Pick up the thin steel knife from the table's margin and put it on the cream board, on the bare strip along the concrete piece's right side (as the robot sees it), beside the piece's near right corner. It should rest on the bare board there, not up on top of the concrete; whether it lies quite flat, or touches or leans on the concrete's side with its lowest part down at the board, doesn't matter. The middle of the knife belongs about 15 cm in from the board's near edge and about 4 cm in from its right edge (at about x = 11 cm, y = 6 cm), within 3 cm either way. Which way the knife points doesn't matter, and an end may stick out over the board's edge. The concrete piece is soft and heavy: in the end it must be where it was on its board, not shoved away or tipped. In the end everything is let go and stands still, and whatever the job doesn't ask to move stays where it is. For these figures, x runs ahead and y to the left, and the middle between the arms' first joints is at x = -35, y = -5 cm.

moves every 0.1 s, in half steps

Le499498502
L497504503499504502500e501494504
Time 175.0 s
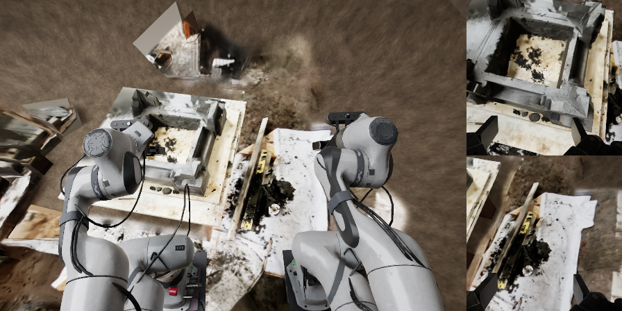C558 R585705389498588547600501503088e573658238 L420705385501588548600498503088e438658235

L492508506497506503500e501488511
L486514511496512505500e501480517
L481520515496516507500e501472525
L471524520495520509500e502464534
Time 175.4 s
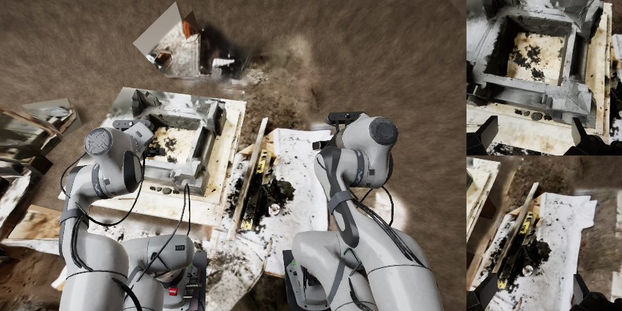C558 R585705389498588547600501503088e573658238 L419707386501589546600500497088e438656237

L463528525495524511500e502458542
L458534527493528510500e501452552
L454538528492532512500e501446561
L449544531492534512500e498442568
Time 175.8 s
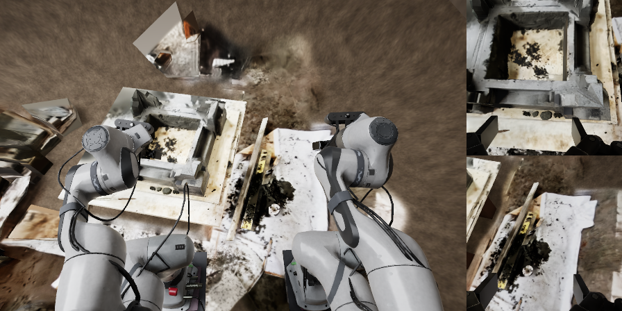C558 R585705389498588547600501503088e573658238 L414713388502590543598507482088e438651243

L445550531490536514500e498440577
L443556531490538514500e496440584
L439562530490540514500e491440591
L433566528490544514500e490442597
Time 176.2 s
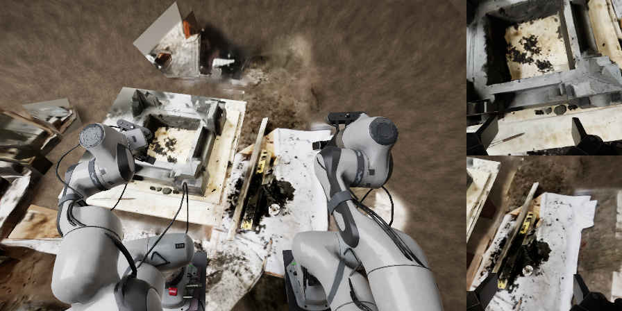C558 R585705389498588547600501503088e573658238 L406722391502593538592513463088e438643253

L428572524488544513500e486444602
L423578519488546513500e482448607
L420582516488546513500e479452611
L419588511488548513500e476458614
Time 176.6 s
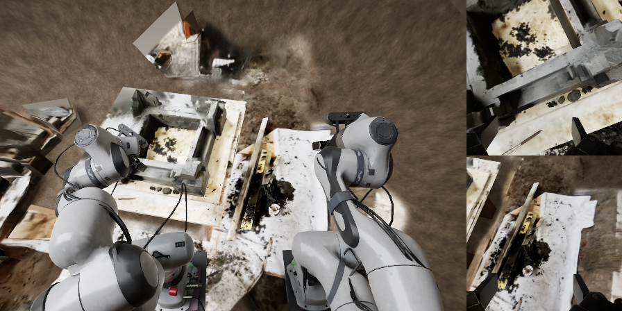C558 R585705389498588547600501503088e573658238 L396734392503595531579517441088e436636266

L417590504486548512500e474462615
L415594497486548512500e471468617
L415596491486548512500e469476616
L415596485486548511500e466482613
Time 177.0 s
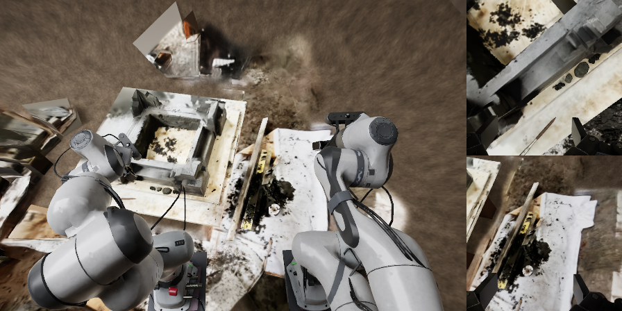C558 R585705389498588547600501503088e573658238 L385748390503597523561516422088e432632281

L415596478486548511500e465488611
L416594473486546511500e463494608
L419594469486546511500e463498604
L423590464487544509500e462504599
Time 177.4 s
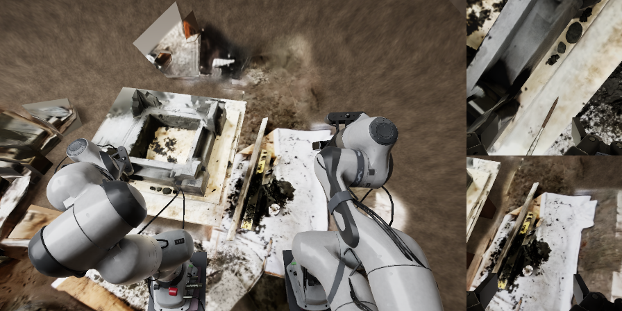C558 R585705389498588547600501503088e573658238 L373763384502599515540513409088e427631295

L428586462486542506500e461508595
L431582458486540506500e461512587
L435576458488538507500e463514581
L439570459488536505500e465516573
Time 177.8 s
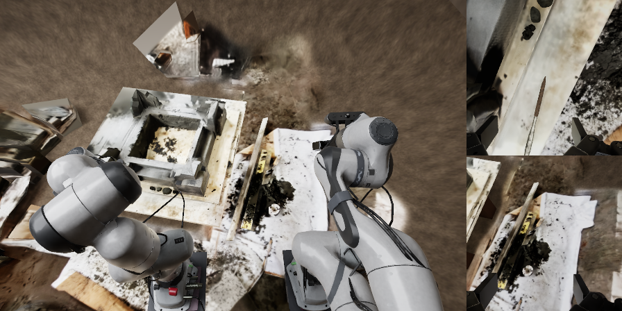C558 R585705389498588547600501503088e573658238 L364775377501600507520507402088e422632307

L446562459491532503500e468516565
L451554462491528503500e471516556
L458546466493524502500e475516547
L466536473493520502500e480514540
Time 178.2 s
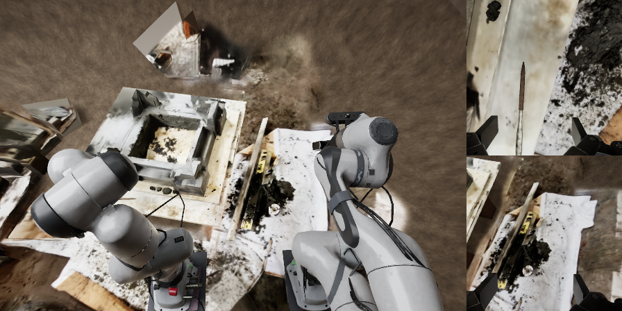C558 R585705389498588547600501503088e573658238 L358783370500600502506502400088e418634315

L473528479496516501500e484510531
L479518487498512501500e490508520
L487508496500508500500e494504513
L489502501
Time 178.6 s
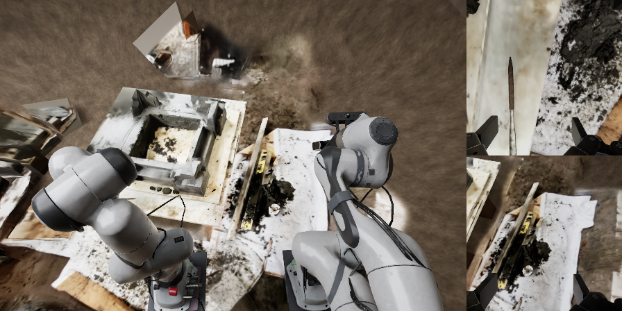C558 R585705389498588547600501503088e573658238 L356786368500600499500499400088e417635318

L491498502
L493498502
L495498503
hold
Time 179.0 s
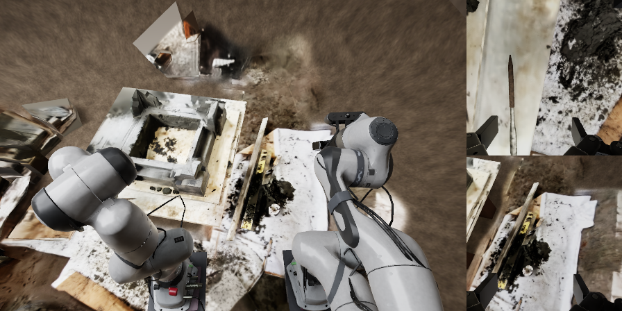C558 R585705389498588547600501503088e573658238 L355786368500600500500500400088e416635318

hold
hold
hold
hold
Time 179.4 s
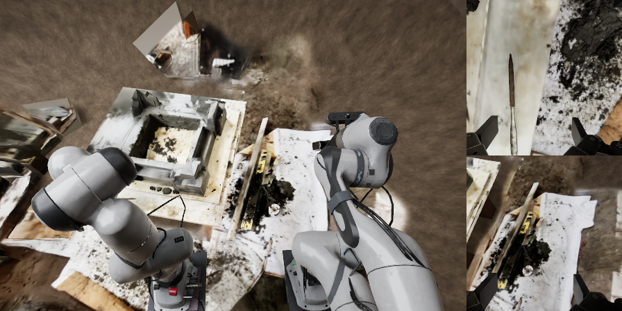C558 R585705389498588547600501503088e573658238 L354786368500600500499500400088e416635318

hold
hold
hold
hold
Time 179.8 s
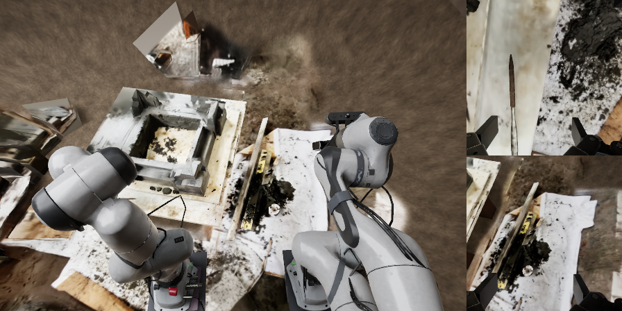C558 R585705389498588547600501503088e573658238 L355786368500600500499500400088e416636319

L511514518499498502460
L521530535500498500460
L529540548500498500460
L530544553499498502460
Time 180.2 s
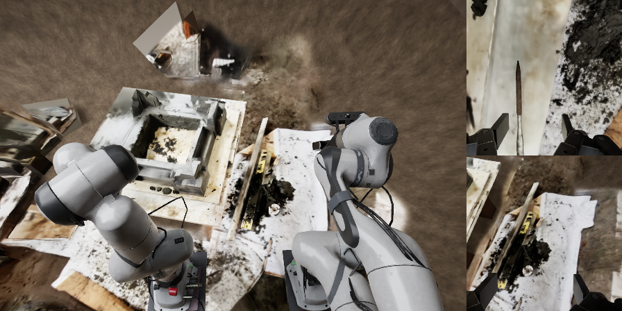C558 R585705389498588547600501503088e573658238 L357789372501600501500501400062e416637322

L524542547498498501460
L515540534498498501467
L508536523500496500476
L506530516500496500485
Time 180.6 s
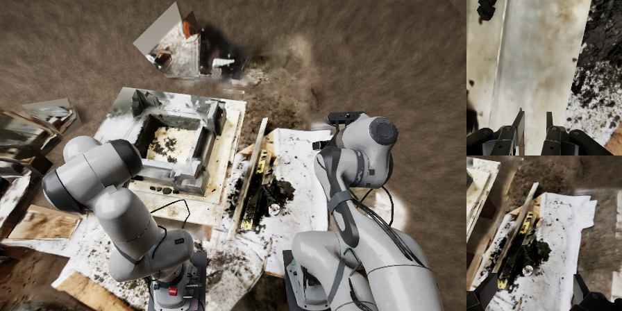C558 R585705389498588547600501503088e573658238 L360794377500600500500500400027e416640329

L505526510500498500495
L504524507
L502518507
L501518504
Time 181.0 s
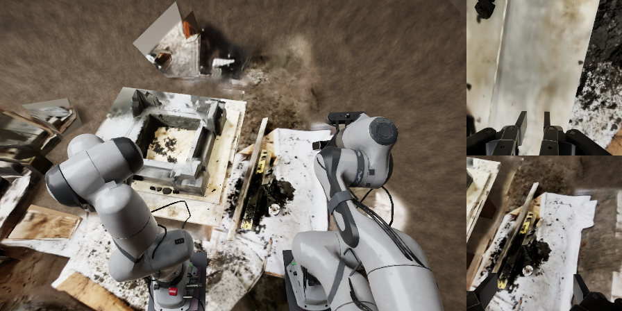C558 R585705389498588547600501503088e573658238 L361797378500600499500499400024e415641332

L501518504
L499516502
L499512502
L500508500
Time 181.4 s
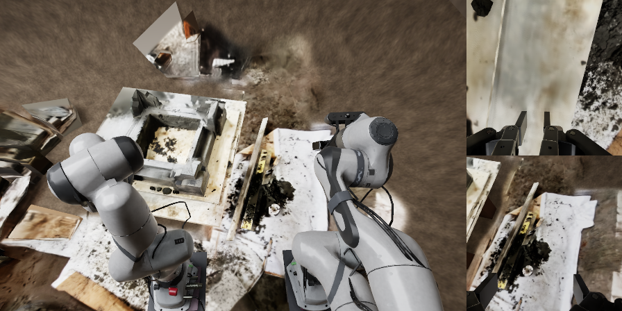C558 R585705389498588547600501503088e573658238 L361799378499600499500499400024e414642334

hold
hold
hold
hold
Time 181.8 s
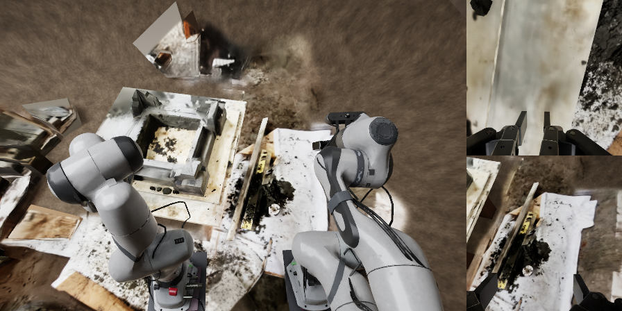C558 R585705389498588547600501503088e573658238 L361800378500600499500499400024e414643334

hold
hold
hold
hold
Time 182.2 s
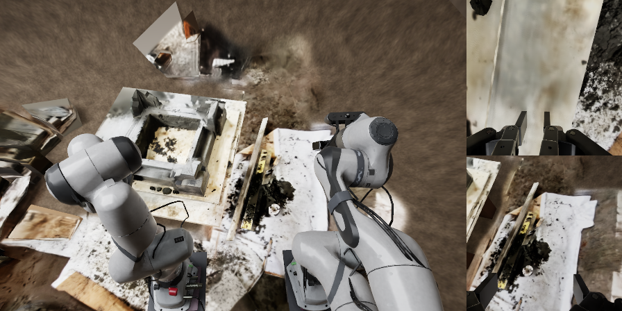C558 R585705389498588547600501503088e573658238 L360800378500600500500500400024e413643334

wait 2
L485470493
L471444485
L438422483
L418410482
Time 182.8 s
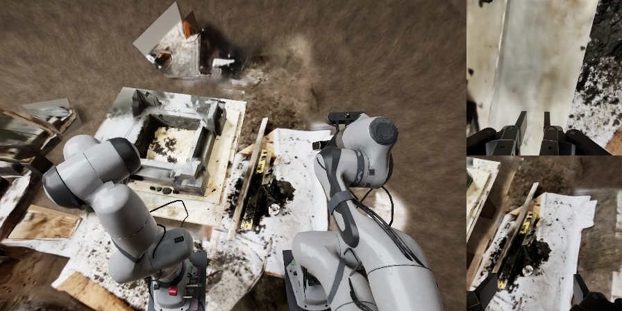C558 R585705389498588547600501503088e573658238 L354795378498600501501501400024e413641331

L410420488497504497500
L410438494497504497500
L420458497495504496500
L424476502493504496500
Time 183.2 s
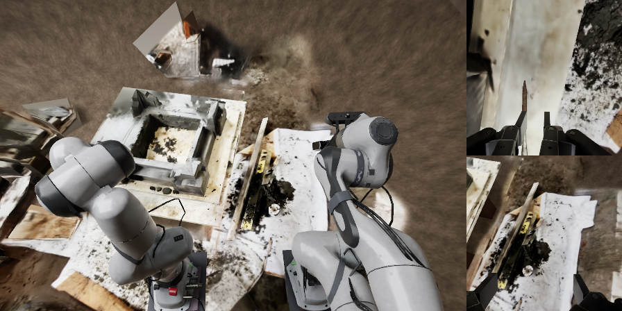C558 R585705389498588547600501503088e573658238 L341785379498600504500504400024e411640327

L427488505493504496500
L431496506490504497500
L441502507492502498500
L461506503493502496500
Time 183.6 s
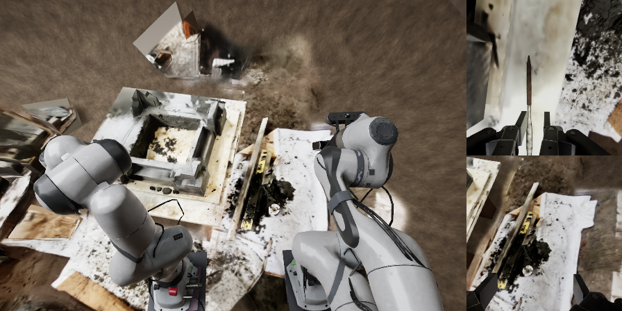C558 R585705389498588547600501503088e573658238 L331783381498600503499503400024e408642330

L470506502493502496500e473516513
L476506503493502494500e475514507
L477504501493502494500
L475502499493502496500
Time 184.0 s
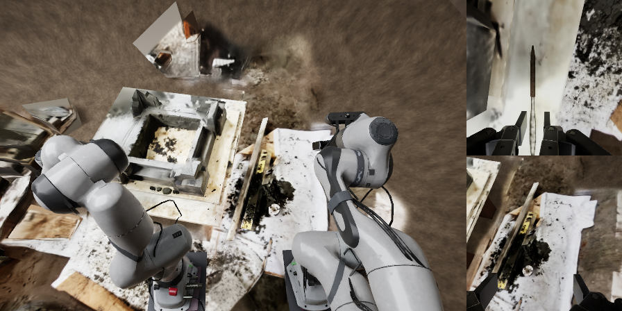C558 R585705389498588547600501503088e573658238 L327783382499600503499503400024e405644331

L478502497492502498500
L482502497492502498500
L484504497492502498500
L487504496493502496500
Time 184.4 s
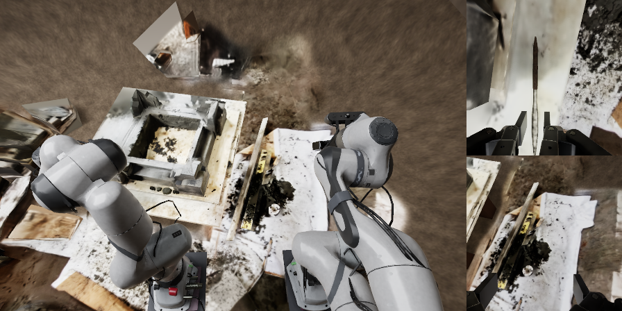C558 R585705389498588547600501503088e573658238 L324783383498600503499503400024e404645332

L492504493493502496500e482508499
L496502493493502496500e484506497
L499502489493502496500
L500502487490502497500
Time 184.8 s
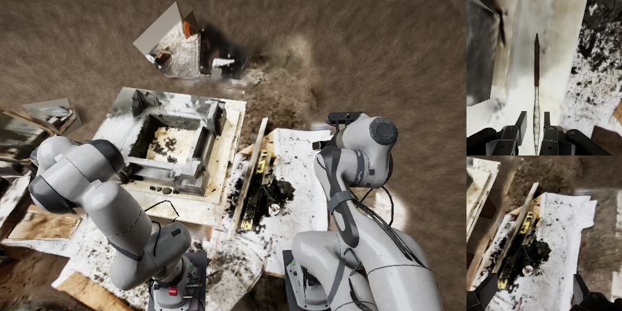C558 R585705389498588547600501503088e573658238 L322783384499600504499504400024e402646331

L502502488490502497500
L503502490490502497500
L500502492492500498500
L499502496
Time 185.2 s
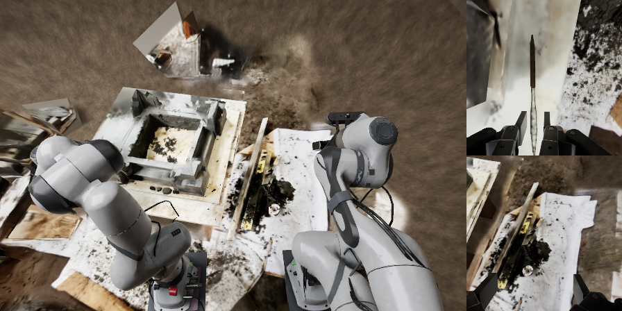C558 R585705389498588547600501503088e573658238 L323783383500600501497501400024e402646332

hold
hold
hold
hold
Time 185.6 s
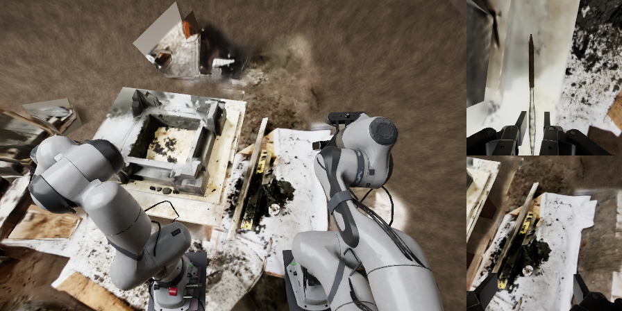C558 R585705389498588547600501503088e573658238 L323784383500600499498499400024e401647332

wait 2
L518518503
L534536506
L546550506
L548554506501498502500
L542550506503498503500
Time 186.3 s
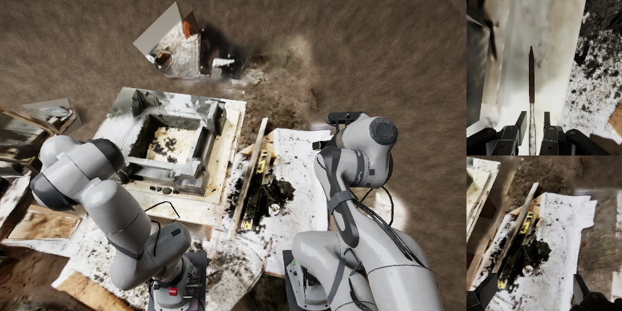C558 R585705389498588547600501503088e573658238 L328790383502600498498498400024e401648334

L528532504505498506500
L520528504505498506500
L513524504505498506500e494502498
L513524504505498504500e492504498
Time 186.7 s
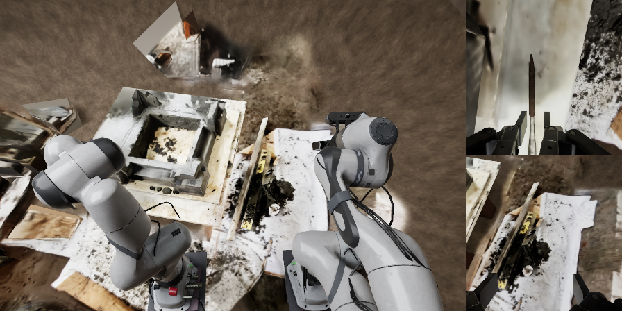C558 R585705389498588547600501503088e573658238 L331794384502600498498498400024e400649335

L510524503505498504500
L505524497505498506500
L503518497505498506500
L503518497505500506500
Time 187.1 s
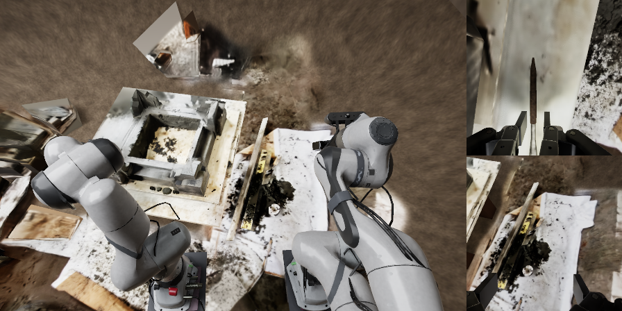C558 R585705389498588547600501503088e573658238 L332797385502600498499498400024e399650336

L503520497505500506500
L501518496505500506500
L501512496
L501508496
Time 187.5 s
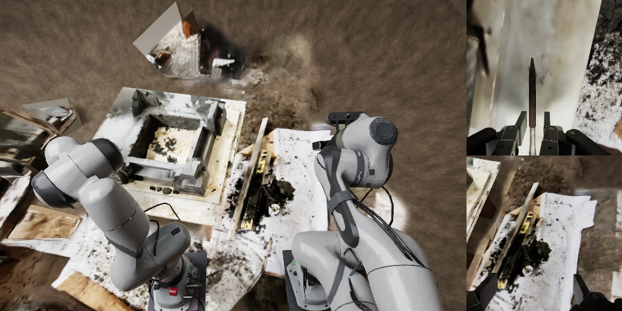C558 R585705389498588547600501503088e573658238 L332799384502600498498498400024e398651337

L501504498
hold
hold
L503502497
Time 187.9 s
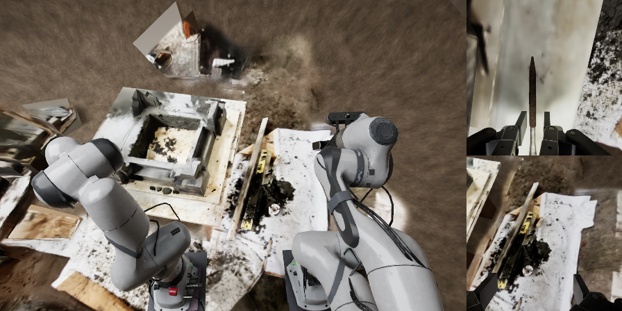C558 R585705389498588547600501503088e573658238 L332800385500600499498499400024e398651337

L503500497
L502498499
L502496501
L502494501
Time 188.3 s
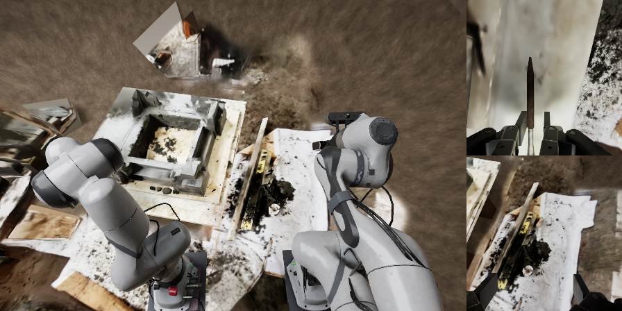C558 R585705389498588547600501503088e573658238 L332800384499600500499500400024e398651337

L504494501
L502494501
L502494501
L502496499
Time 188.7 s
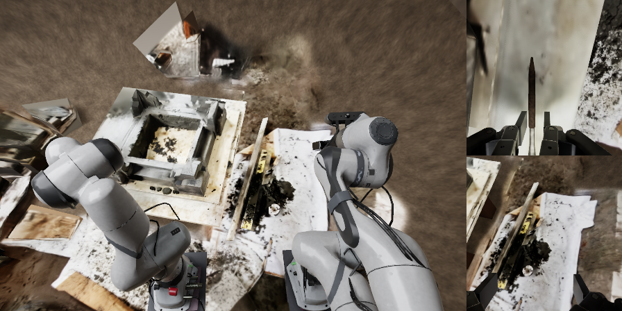C558 R585705389498588547600501503088e573658238 L332800384499600500499500400024e398651337

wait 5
L500504500
L500506500
L500508500
L500510500
L498510501
L498510501
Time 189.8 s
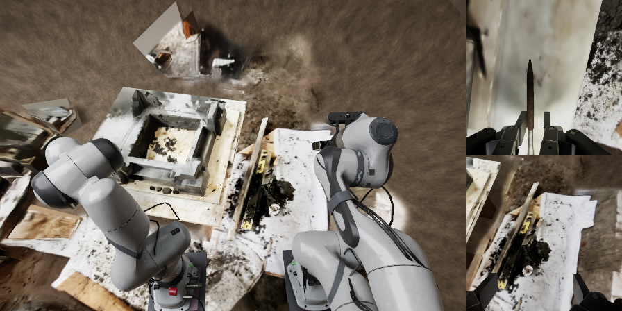C558 R585705389498588547600501503088e573658238 L333800384500600500499500400024e398651336

L497510503500500500476
L497510503500500500476
L497510503500500500479
L496510501500500500489
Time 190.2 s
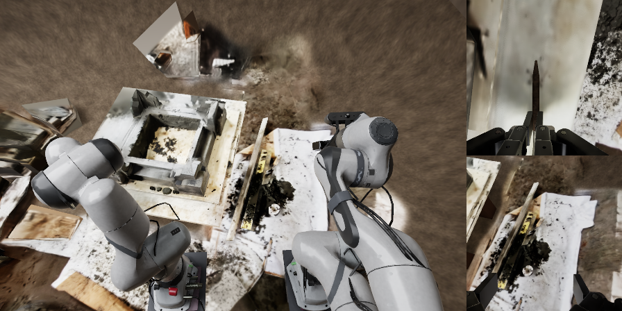C558 R585705389498588547600501503088e573658238 L333800384500600500498500400008e398651336

L496510501498500499492
L496510501498500499492
L496508501498500499492e488506498
L496508501e488506498
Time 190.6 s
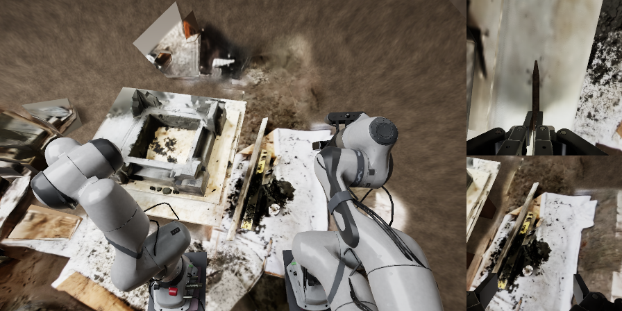C558 R585705389498588547600501503088e573658238 L333800384500600501499501400008e398651336

L496508501
L496508501
L496508501
L496494501
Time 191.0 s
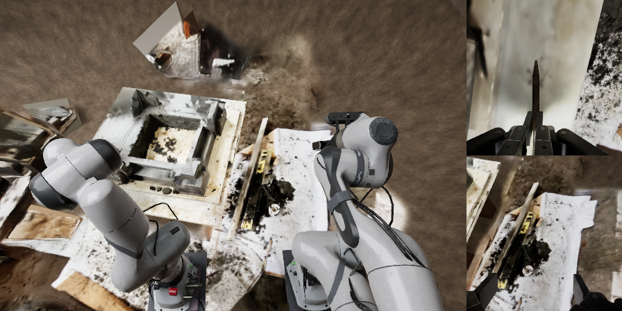C558 R585705389498588547600501503088e573658238 L333800384501600501499501400008e398650335

L496480501
L494446498
L495414494
L498416493
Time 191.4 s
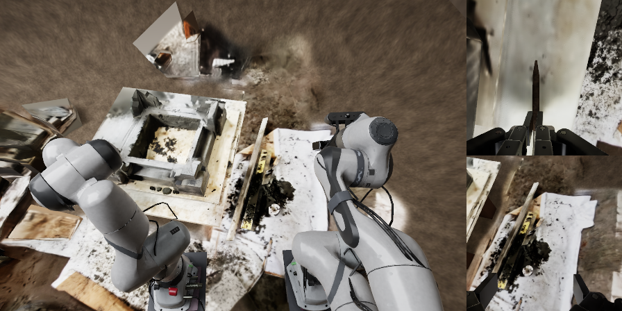C558 R585705389498588547600501503088e573658238 L332796385500600501497501400008e398649334

L500430487
L502452486
L505472483
L507480483
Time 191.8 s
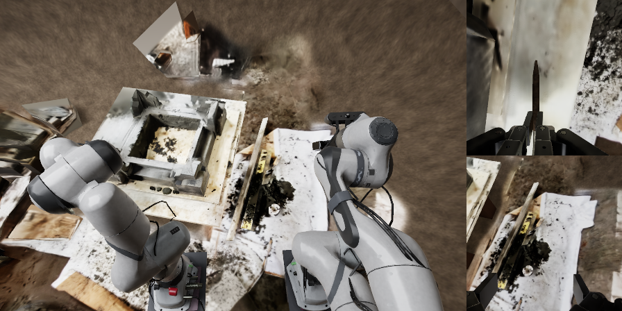C558 R585705389498588547600501503088e573658238 L331791385500600502497502400008e400647332

L507482483
L506482487
L507484492
L507488496
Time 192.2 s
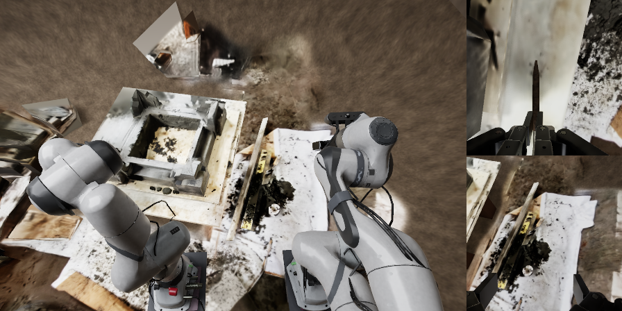C558 R585705389498588547600501503088e573658238 L331789383500600500499500400008e401646331

L506494500
L506500502
L501502502
L499504502
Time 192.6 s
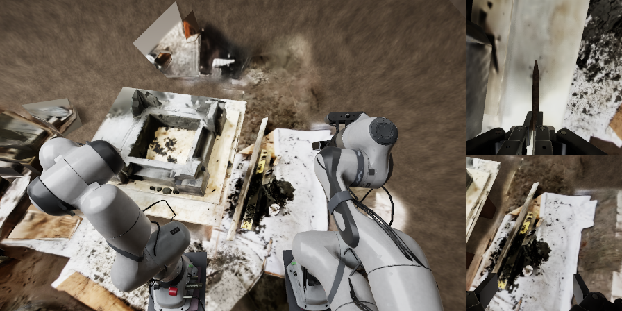C558 R585705389498588547600501503088e573658238 L333789383500600500498500400008e402645330

L496504501
L496502501
L496502501
L497504503
L497504503
L497502503
L497502503
L496520501
L496534499
L495544496
L492542498
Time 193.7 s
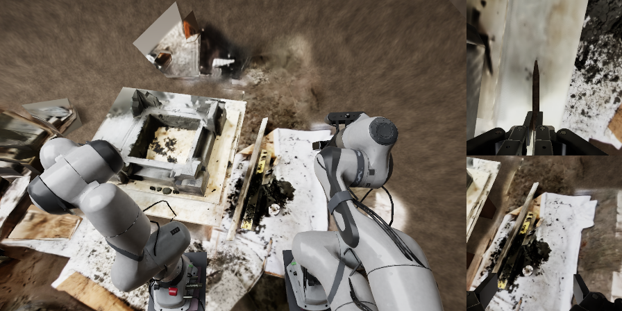C558 R585705389498588547600501503088e573658238 L333792382501600498499498400008e401646331

L491538502
L490532505
L491528508
L491526510506500502493
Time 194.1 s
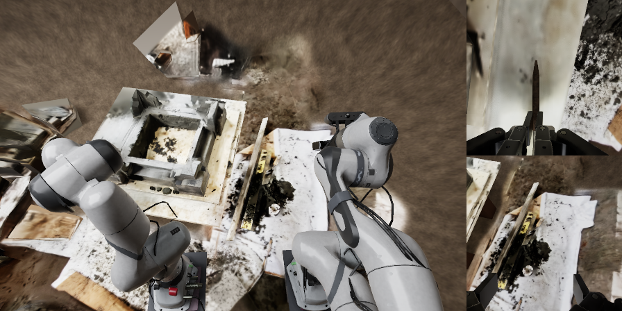C558 R585705389498588547600501503088e573658238 L333796381501600497499497400008e399648333

L491522510506500502493
L492522512506500502493
L492522512506500500493
L494518513506500500493e480512498
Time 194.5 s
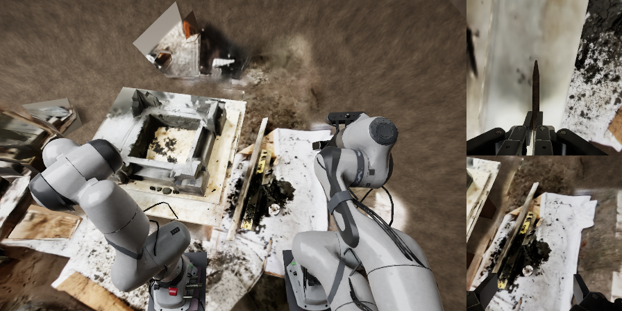C558 R585705389498588547600501503088e573658238 L333798381500600497499497400008e399649334

L493514515506500500517
L492510514506500500517
L488506511506500502516
L488506511506500502507
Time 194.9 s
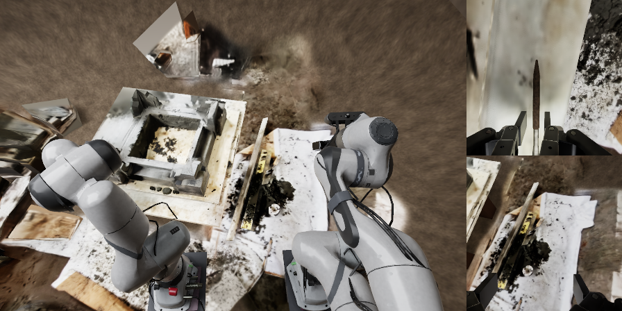C558 R585705389498588547600501503088e573658238 L333799381500600498499498400025e398650334

L489506509
L491506508
L494506505
L497504503
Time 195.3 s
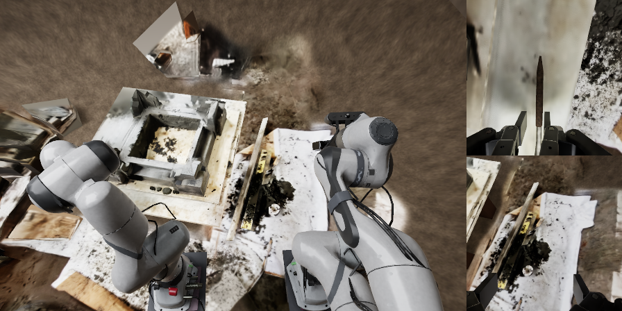C558 R585705389498588547600501503088e573658238 L332800382500600500499500400024e396650334

hold
hold
hold
hold
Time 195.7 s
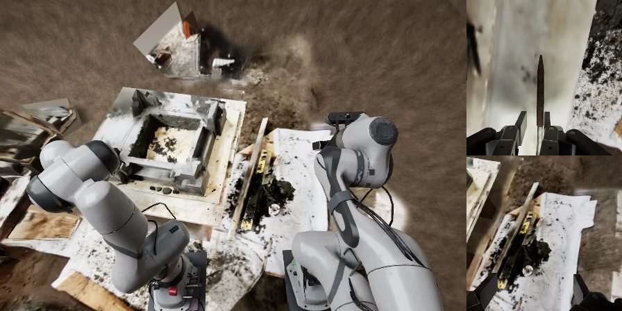C558 R585705389498588547600501503088e573658238 L332800382500600500498500400024e396650334

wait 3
L507500496
L513500491
L516500490
L516502488
L516504490
L513504491
L513504491
L513504491
L513504491
